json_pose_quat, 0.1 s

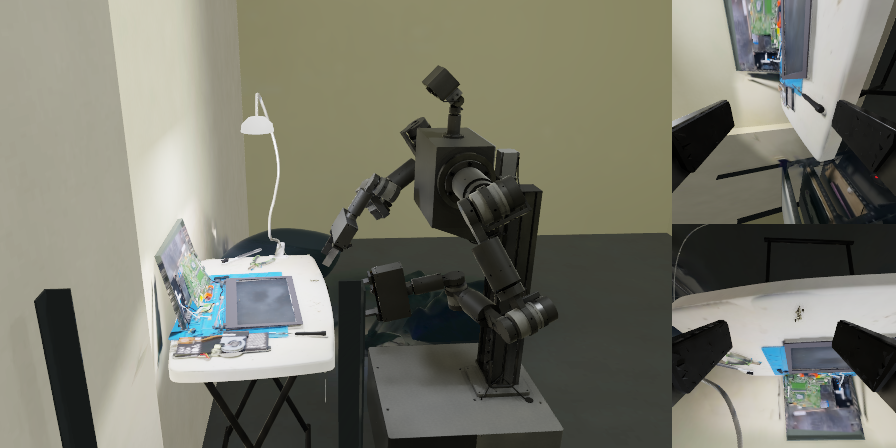R 460 -67 81, 51 0 -86, 0 100 0, 86. L 409 284 91, 98 0 -21, -21 -1 -98, 86. Base. Head 0 46. Camera 557 1776 871, -7 -94 -34, -100 7 0
{"right": {"position": [0.460, -0.067, 0.081], "rotation": [0.263, -0.001, 0.965, -0.001], "gripper": 0.086}, "left": {"position": [0.409, 0.284, 0.091], "rotation": [0.443, -0.552, 0.547, -0.446], "gripper": 0.086}, "base": [0.000, 0.000, 0.000], "head": [0.000, 0.797]}

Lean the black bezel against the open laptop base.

{"right": {"position": [0.460, -0.068, 0.081], "rotation": [0.262, 0.000, 0.965, -0.001]}, "left": {"rotation": [0.443, -0.552, 0.548, -0.446]}, "base": [0.010, 0.000, 0.000], "head": [0.000, 0.796]}
